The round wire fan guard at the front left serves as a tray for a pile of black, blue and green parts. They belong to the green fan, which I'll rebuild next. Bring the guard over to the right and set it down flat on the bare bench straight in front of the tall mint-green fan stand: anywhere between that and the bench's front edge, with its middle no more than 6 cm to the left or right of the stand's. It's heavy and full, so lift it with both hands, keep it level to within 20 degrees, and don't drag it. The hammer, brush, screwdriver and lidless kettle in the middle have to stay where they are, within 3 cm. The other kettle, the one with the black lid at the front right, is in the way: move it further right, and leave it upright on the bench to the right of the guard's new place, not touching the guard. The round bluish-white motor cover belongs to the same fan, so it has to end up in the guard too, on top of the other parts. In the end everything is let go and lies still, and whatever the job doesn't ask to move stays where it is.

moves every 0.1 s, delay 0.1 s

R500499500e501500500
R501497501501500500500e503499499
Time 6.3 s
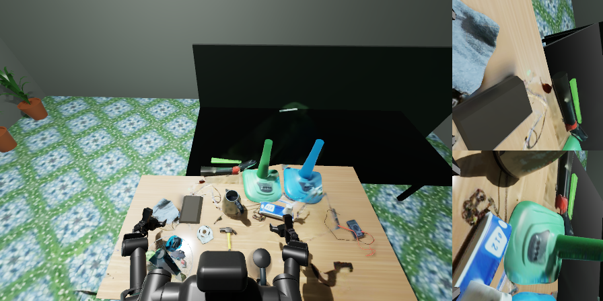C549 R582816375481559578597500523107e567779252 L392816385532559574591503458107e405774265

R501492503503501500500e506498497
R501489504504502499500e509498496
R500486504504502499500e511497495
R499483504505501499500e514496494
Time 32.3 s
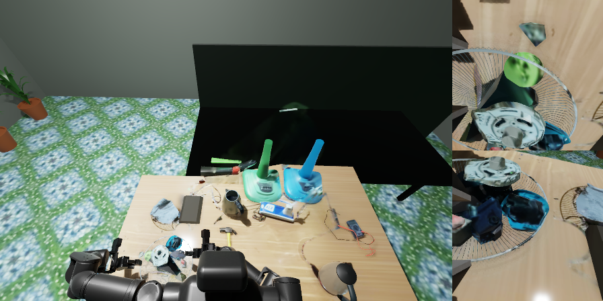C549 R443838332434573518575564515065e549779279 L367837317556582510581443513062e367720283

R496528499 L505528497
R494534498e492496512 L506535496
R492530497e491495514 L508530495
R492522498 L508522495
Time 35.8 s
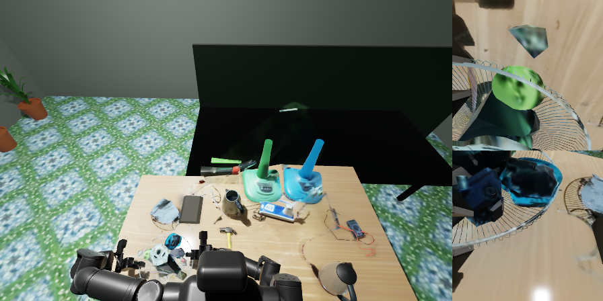C549 R440843332436575518577562515032e551775289 L371842316555583509582444513029e367719284

R490490497500499503500 L505498503
R490490497500499503500 L505498503
R490490497500499503500 L505498503
R490490497500499503500 L505498503
R490490497500499503500 L505498503
R490490497500499503500 L505498503
R490490497500499503500 L505498503
R490490497500499503500 L505498503
R499489496500500503500 L514496503500499498495
R507487496500501503500 L523494503500498497506
R521485498500502503500 L538491505501498496500
R530483499499502503500 L547489508502498495500
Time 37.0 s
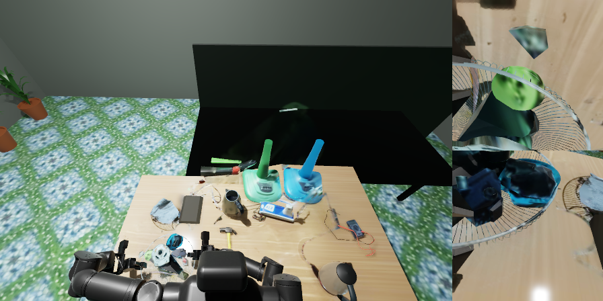C549 R446842331437575520578562514032e558775288 L377841314555583509582445516028e366718280

R540483501499501503500 L557487511503499494500
R545483502500500504500 L562487512502500494500
R548485503500499503500 L565488512502500494500
R548487502500499503500 L565489512502500496500
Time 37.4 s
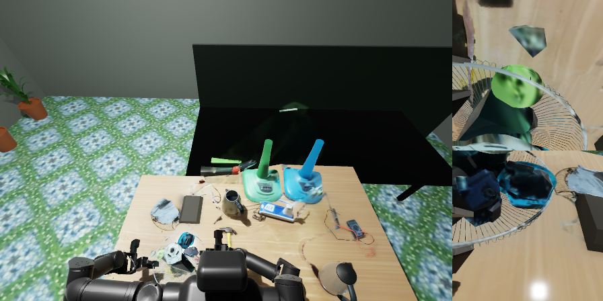C549 R468838333437575521578562512031e575772285 L399838317558581511579441516028e365717276

R547489502500499503500 L565491511501500497500
R548491502499499503500 L566492510501501496500
R548493501499499503500 L566494508501501496500
R547493501499499503500 L566495504500501497500
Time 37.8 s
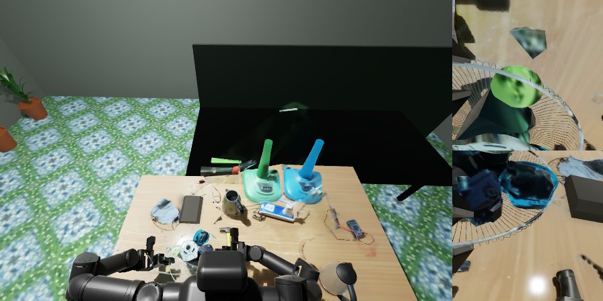C549 R495837336437575521578562512031e594763281 L425837321558580513579441516028e367718284

R547493500499499503500 L567495503500501497500
R547493501499499503500 L567495503500502497500
R547494502499499503500 L567494505500502497500
R547494503499499503500 L567493506500502497500
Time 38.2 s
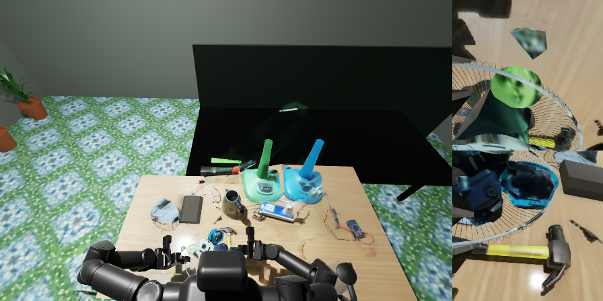C549 R518838337437575521577562513031e607753278 L449837322557581512579441517028e373722297

R547494504e520479490 L568493506501502497500
R548494504e517480490 L569493507501502496500
R548495504500500503500 L569492506501502496500
R548497503 L569492507501502497500
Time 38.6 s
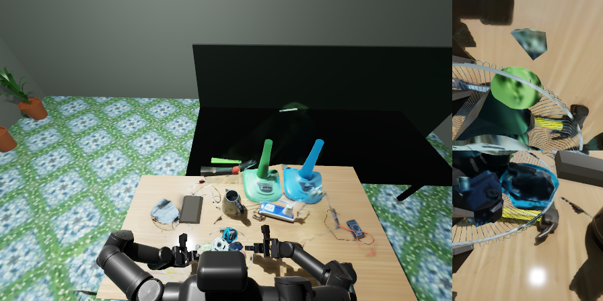C549 R539837339437575521577562513031e613745275 L469838324557581512579442518028e382728309

R548497503 L569491507501502496500
R548496505 L569491508502502496500
R548495507 L569491510503502496500
R548495507 L569491510502502496500
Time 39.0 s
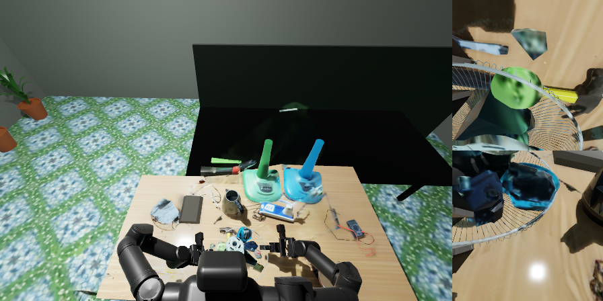C549 R562838341437575520577562514031e618738274 L493838326557581511579442517028e397737320

R548495507 L570490510502501496500
R548496507 L570490510503501496500
R548499507500501503500 L569492510502501496500
R548501507500501503500 L569494510502501496500
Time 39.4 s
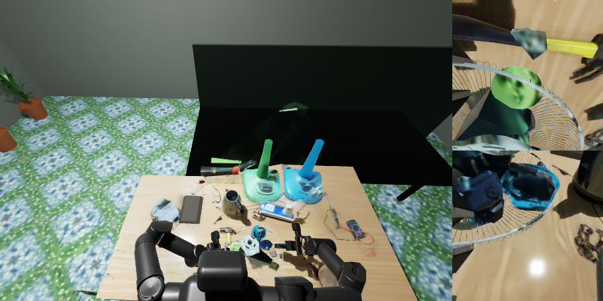C549 R589838342437575520577562513031e618737276 L519839328557581511579442517028e418746325

R539510508 L561502510502501496500
R530518508 L552510509502500496500
R510521506500501503500 L532515507502500497500
R497521505500501503500 L519515504502501496500
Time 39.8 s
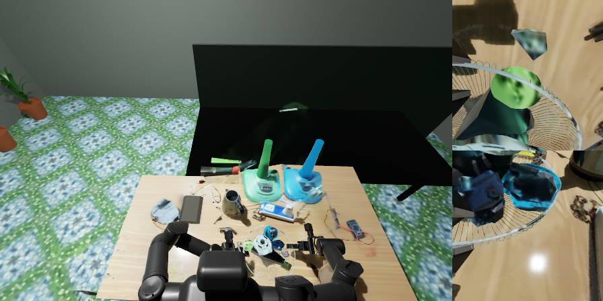C549 R602846343438576520578561512031e614741280 L532845330558581511579441517028e430752325

R489515505501500504500 L511510503502501497500e504515489
R488509504501499504500 L511505501501501497500e502514489
R490504504501499503500 L513499502501500496500
R490502505501500503500 L512496505502500496500
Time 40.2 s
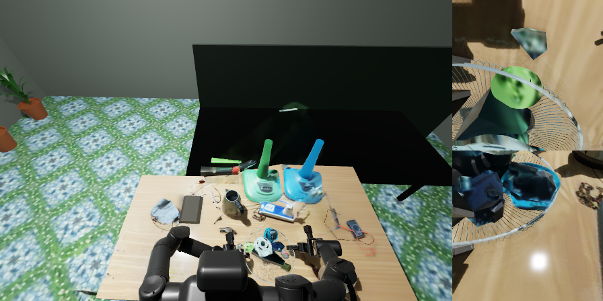C549 R602852343437575520578562512031e610747284 L533852329558581511579441516028e432756321

R490501504501500503500 L511496504502500497500
R490501504501499504500 L511496504501500497500
R490499503501499504500 L510495503501500497500
R490499503 L509494503e500504496
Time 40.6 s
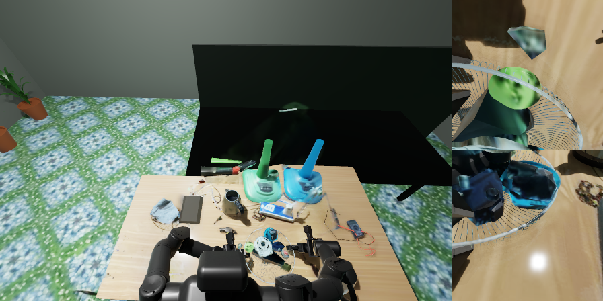C549 R602853344437575520577562512031e609748285 L533853330558581511579441517028e433757321

R490498503 L509494502e500504497
R490498503 L509493503
R490498503 L509493503
R490498503 L509493503
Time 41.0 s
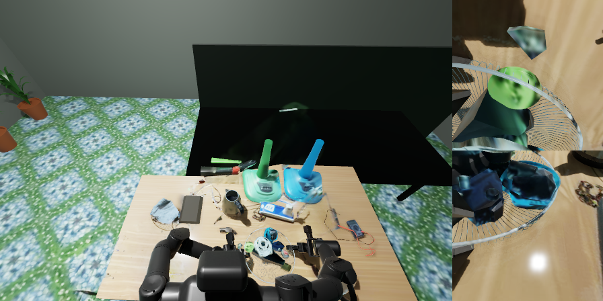C549 R602853344437575520577562512031e608748285 L533853330558580511579440517028e432758320

R490498503 L509493503
R490498503 L509493502
R490498503 L509493502
R490498503 L509493502
R490498503 L509493502
R490498503 L509493502
R490498503 L509493502
R491499503501500502530 L508494502501501498534
R492499503501500502530 L507495502501501498534
R499500502500500501520 L502497501501500499524
R510500501500500500505 L493502499500500500507
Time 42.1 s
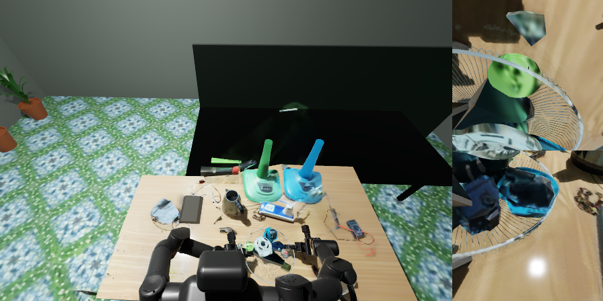C549 R599852344434572519575565513059e608748285 L536850330561578512577438515061e431757320

R516491503 L486495498
R520482503 L481488497e476497498
R522466503 L480473497e470492500
R520456504 L482461496
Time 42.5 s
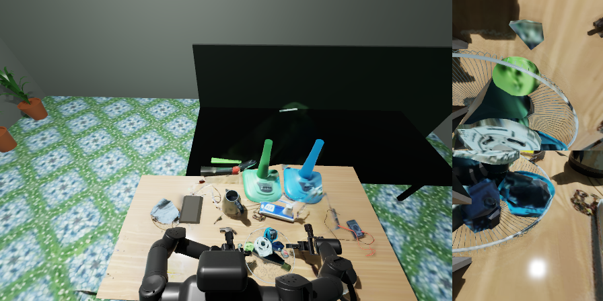C549 R603845345433572519574566513059e610744285 L530844329561579512577438515062e425755321

R518460504 L488463498
R513469503 L491473500
R508484502 L493488499
R506494502 L496498501
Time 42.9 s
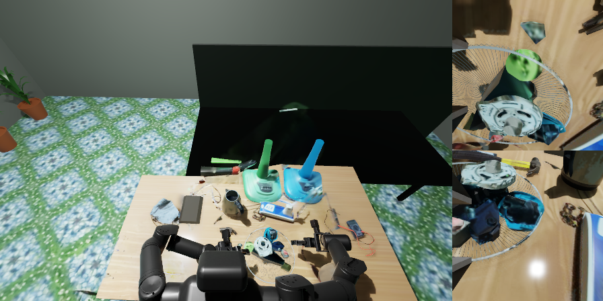C549 R607833346434572520575565514059e617736281 L528831328562578512576437515062e418751322

R504499500 L496503500
R505500500 L496504500
R506500499 L496504501
R506499500 L496504501
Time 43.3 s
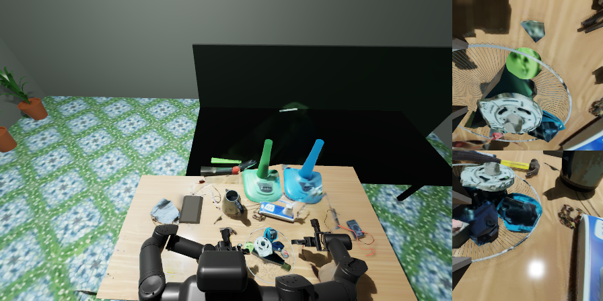C549 R607833346433572519575565514059e617736281 L527831328561578512577437515062e417751322

R504499500 L497503500
R502500500 L498502499
L499502499
hold
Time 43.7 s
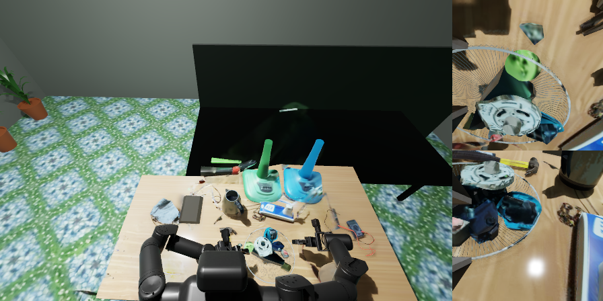C549 R608833346434573520575565513059e617735281 L527832329561578512577438515062e417751322

hold
hold
hold
hold
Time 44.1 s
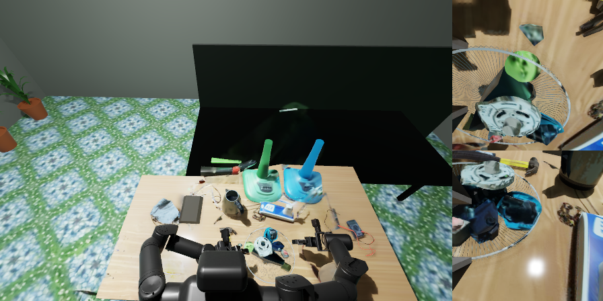C549 R608833346434573520575565513059e617735281 L527832329561579512577438515062e417751322

hold
hold
hold
hold
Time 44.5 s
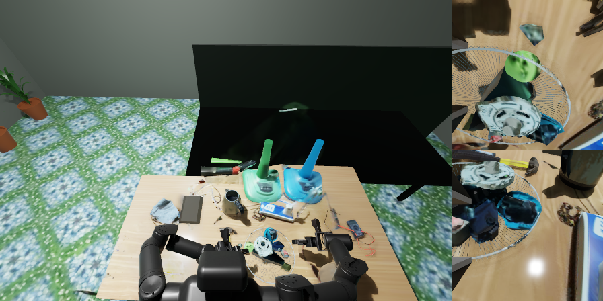C549 R608833346434573520575565513059e617735281 L527832329561579512577438515062e417751322

hold
hold
hold
hold
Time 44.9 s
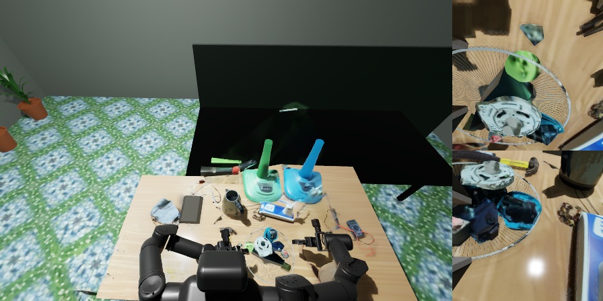C549 R608833346434573520575565513059e617735281 L527832329561579512577438515062e417751322

done
